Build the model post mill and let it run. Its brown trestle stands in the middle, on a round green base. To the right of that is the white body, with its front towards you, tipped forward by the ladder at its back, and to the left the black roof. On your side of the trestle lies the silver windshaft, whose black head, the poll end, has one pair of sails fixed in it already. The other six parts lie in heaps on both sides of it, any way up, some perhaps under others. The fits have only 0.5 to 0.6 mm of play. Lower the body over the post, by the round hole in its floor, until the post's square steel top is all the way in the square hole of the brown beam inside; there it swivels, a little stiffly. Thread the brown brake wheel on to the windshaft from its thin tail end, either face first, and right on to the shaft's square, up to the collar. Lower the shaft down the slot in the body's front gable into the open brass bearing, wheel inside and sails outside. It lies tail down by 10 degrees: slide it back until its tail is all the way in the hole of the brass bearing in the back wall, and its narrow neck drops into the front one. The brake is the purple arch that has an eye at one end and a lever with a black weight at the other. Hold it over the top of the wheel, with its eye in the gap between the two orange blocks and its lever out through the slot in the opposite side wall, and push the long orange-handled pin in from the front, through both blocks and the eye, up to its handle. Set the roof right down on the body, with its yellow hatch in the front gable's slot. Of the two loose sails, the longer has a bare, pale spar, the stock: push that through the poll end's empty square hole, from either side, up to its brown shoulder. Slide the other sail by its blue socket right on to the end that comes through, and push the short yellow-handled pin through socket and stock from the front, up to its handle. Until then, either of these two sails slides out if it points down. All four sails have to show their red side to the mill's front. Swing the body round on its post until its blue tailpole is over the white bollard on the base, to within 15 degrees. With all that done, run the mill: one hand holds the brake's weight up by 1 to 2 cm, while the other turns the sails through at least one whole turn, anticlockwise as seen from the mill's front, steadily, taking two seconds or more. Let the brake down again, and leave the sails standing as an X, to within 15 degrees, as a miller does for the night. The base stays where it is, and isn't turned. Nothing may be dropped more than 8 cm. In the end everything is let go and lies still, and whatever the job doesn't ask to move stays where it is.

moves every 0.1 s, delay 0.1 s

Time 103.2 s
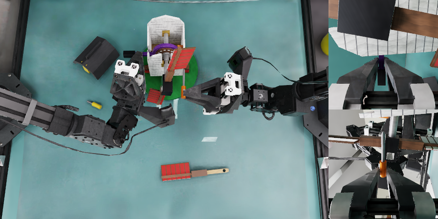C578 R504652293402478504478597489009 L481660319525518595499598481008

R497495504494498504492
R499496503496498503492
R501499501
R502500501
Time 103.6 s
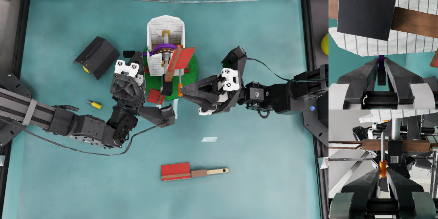C578 R503651294403474503474595483009 L481660319525518595499598481008

R502501501
R503501501
R502501501
R502501501
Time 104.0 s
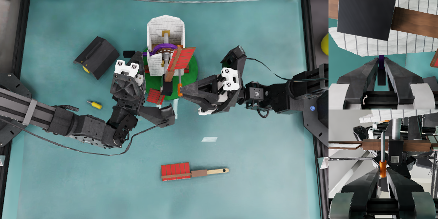C578 R503651294404474503474595483009 L481660319525518595499598481008

R502501501
R502501500
R502501500
hold
hold
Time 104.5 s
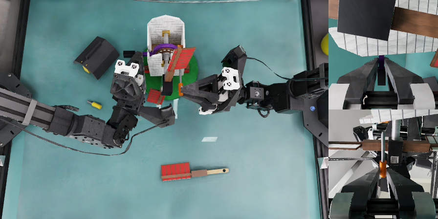C578 R503651294403474503474595483009 L481660319525518595499598481008

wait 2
R500500503
R500502506500501500492
R500502507
R499503505
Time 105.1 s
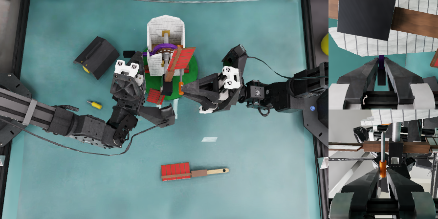C578 R503651296404474503474595483009 L481660319525518595499598481008

R499503502
R499502501
R499502501
R499502501
hold
